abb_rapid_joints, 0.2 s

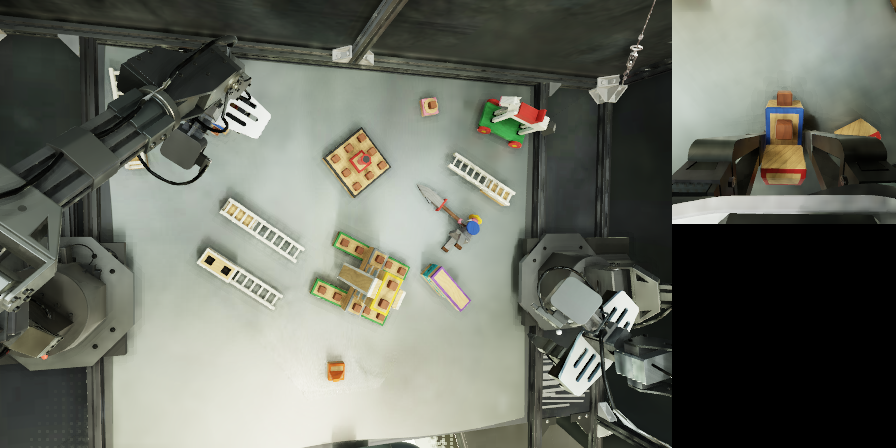R joints 8 -30 34 0 85 52, -34 -269 199, -1 2 -100, -74 68 2, 43. L joints 50 16 18 1 55 172, 311 221 27, 0 -1 -100, 49 87 -1, 31. Camera 144 198 711, -3 -24 -97, 1 -97 24
T_ROB_R: MoveAbsJ [8.0,-29.6,34.3,-0.5,85.2,52.3], vmax, fine, tool0;
T_ROB_R: g_MoveTo 43.3;
T_ROB_L: MoveAbsJ [50.1,16.1,18.4,0.5,55.4,171.8], vmax, fine, tool0;
T_ROB_L: g_MoveTo 31.3;

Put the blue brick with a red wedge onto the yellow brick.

T_ROB_R: g_MoveTo 44.4;
T_ROB_L: MoveAbsJ [49.6,15.2,17.0,0.6,57.6,171.4], vmax, fine, tool0;
T_ROB_L: g_MoveTo 0.0;
